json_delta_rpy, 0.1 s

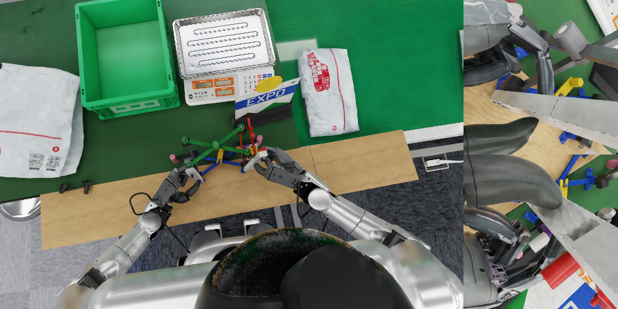R 308 -80 183, -2 95 -33, 99 -3 -13, 13, tips 62 144 96, 66 140 131, 26 100 80, 23 99 84, 8 124 87. L 295 99 104, 10 -98 -14, -99 -12 11, 13, tips 37 -137 103, 22 -132 143, -11 -109 87, -17 -111 85, -26 -133 88. Camera 155 10 1008, 22 -3 -98, -13 -99 0

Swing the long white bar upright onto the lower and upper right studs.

{"right": {"grip": 0.00}, "left": {"grip": 0.00}}
